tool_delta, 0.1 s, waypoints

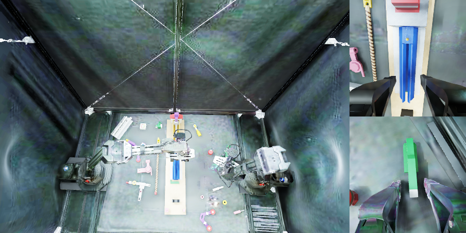R 346 1191 317, 26 71 66, 93 1 -38, 32. L 40 1091 275, -9 100 2, 100 9 2, 40. Camera 1216, 2 89 45, 100 -2 0

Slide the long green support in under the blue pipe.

R500500501500500500468 L500499500499500501501
